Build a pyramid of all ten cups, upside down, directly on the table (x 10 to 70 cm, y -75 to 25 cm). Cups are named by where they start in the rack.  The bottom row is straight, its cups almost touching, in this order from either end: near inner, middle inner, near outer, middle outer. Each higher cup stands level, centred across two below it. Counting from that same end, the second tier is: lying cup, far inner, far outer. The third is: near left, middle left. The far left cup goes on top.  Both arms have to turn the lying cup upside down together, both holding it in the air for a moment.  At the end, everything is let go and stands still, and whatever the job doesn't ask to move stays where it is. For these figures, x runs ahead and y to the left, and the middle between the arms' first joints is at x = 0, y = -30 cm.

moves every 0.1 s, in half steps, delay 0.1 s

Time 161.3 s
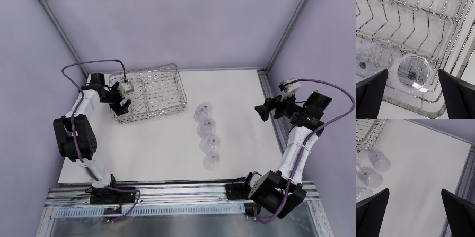C559 R586665371458534584589500545090 L427706399549577541550514415085

L495510503
L498510501
L498506501
L500502500
hold
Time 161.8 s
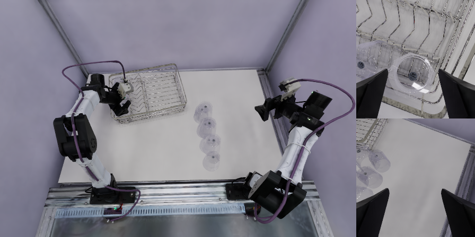C559 R586665371458534584589500545090 L427708399549577541550514415085

hold
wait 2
L500500500500500500460
L500500500500500500460
L500500500500500500460
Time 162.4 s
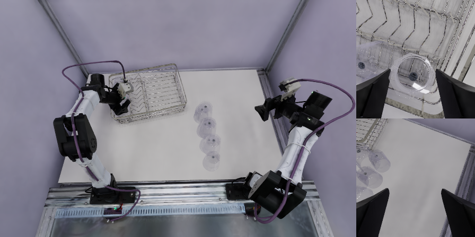C559 R586665371458534584589500545090 L427708400549577542550514415073

L501498498499500502460
L501500498499500502460
L501500498499500502460
L504482499
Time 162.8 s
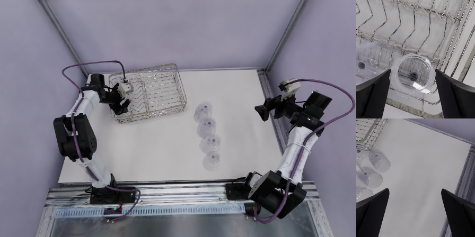C559 R586665371458534584589500545090 L427708400549577542550514415072

L506464500
L508432500
L508398500
L516370503
L522362496504498499490
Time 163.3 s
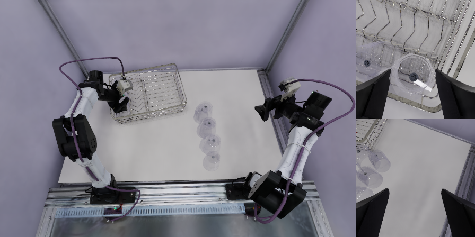C559 R586665371458534584589500545090 L427699400549577541550513414072

L545386482502494499490
L570410469499490496490
L589426462500488494490
L567436472501488496490
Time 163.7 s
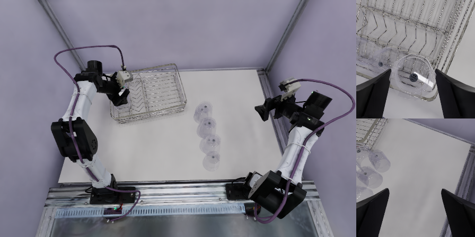C559 R586665371458534584589500545090 L435687399551576541550512415072

L560440474504484495490
L559446478504482495490
L572442478506480495490
L561444485507484496490
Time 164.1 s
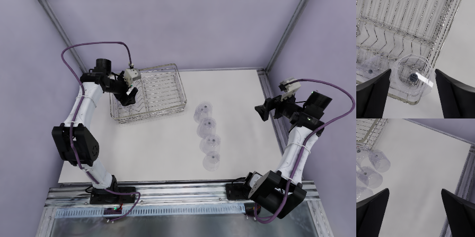C559 R586665371458534584589500545090 L445683395551576541554509417072

L564440488512484495490
L562440490512482493490
L571436488512480493490
L559442493512482493490
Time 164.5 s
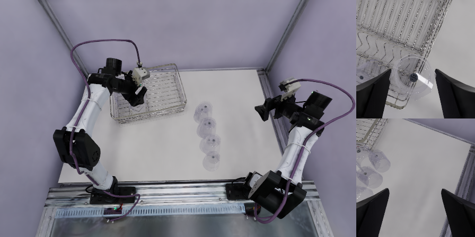C559 R586665371458534584589500545090 L455679392551575543557508419072

L564440490513482491490
L562438494513480491490
L573432493516478490490
L562434496517482491490
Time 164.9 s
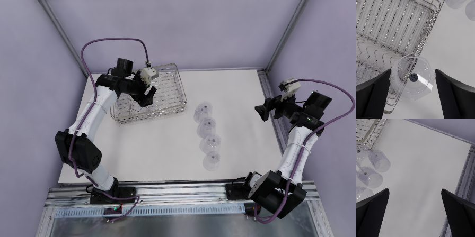C559 R586665371458534584589500545090 L466677388550575544561505421072

L566428497518480489490
L565420501521478487490
L576416498521476486490
L566416503523480486490
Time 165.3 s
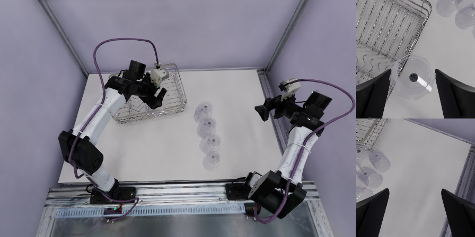C559 R586665371458534584589500545090 L476676385549574545564504424072

L570418503523480486490
L569420506521478486490
L580420505522476484490
L569428508519480485490
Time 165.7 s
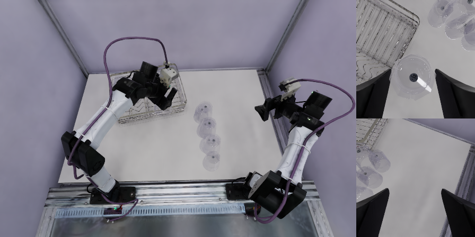C559 R586665371458534584589500545090 L487670382549571550568505426072

L573440508517478484490
L572446509515476486490
L584442507515474484490
L570442509515478484490
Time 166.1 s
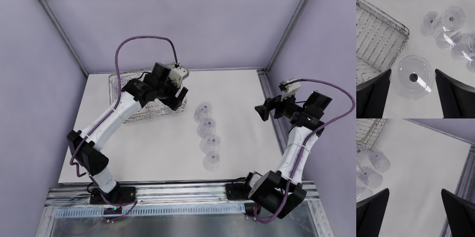C559 R586665371458534584589500545090 L498668380548570553571505430072

L573446501516480482490
L572450503516476482490
L587448503516474482490
L573448508518478482490
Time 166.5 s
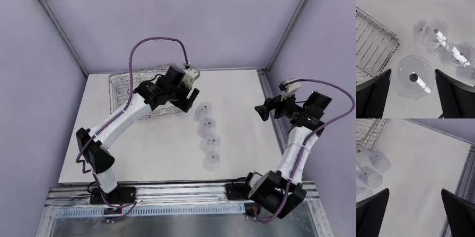C559 R586665371458534584589500545090 L507667377548568555573503432072

L576452504516480482490
L563458505516478482490
L567454508517476480490
L562458508516478482490
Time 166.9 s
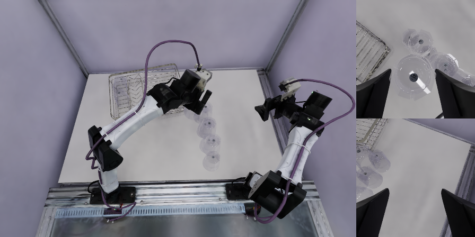C559 R586665371458534584589500545090 L518668375547567558576502435072

L553454506516482482490
L545450510516482482490
L536448513516482482490
L534448512516482482490
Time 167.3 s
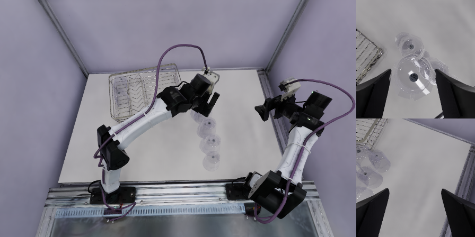C559 R586665371458534584589500545090 L525669373546565560579501439072

L533454510515484484490
L531454507515486484490
L533454510515486484490
L532450512515488484490
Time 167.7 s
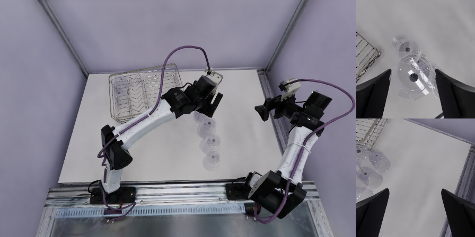C559 R586665371458534584589500545090 L528670372545565561580501440072

L530448511516488482490
L524448511515488484490
L517450512515488484490
L515450513515490486490
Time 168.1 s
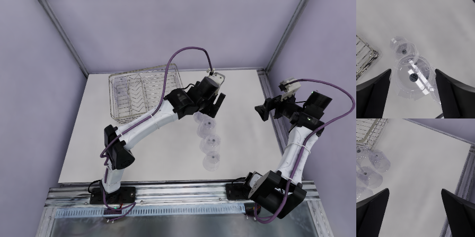C559 R586665371458534584589500545090 L530670372545564562581501441072

L515450513513490485490
L513450512513490485490
L513450512513490485490
L512454510512492487490
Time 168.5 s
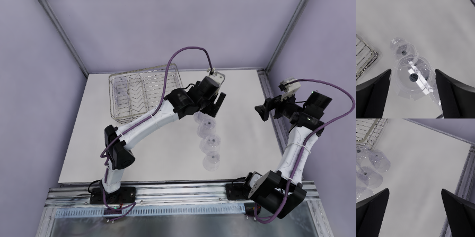C559 R586665371458534584589500545090 L530668373545562564582500442072

L508466507509494490490
L505478506506496494490
L499490504
L498496501
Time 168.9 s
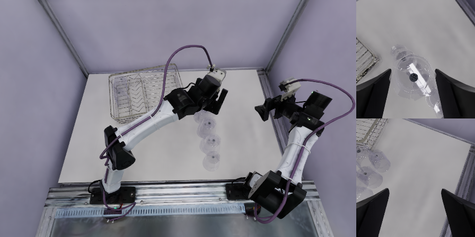C559 R586665371458534584589500545090 L532664374546557568583499445072

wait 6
L498512499
L498522499
L498530499
L496526499
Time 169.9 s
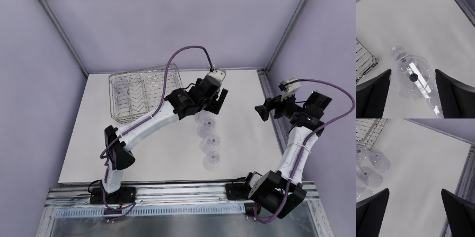C559 R586665371458534584589500545090 L532667374545558568584499445072

L496512499
L498500499
L497502497
L497504497
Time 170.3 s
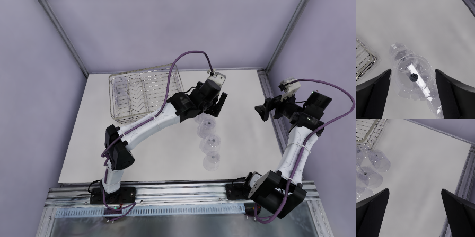C559 R586665371458534584589500545090 L533671374545558568584499445072

L497504495
L497502495
L497502495
L495502496
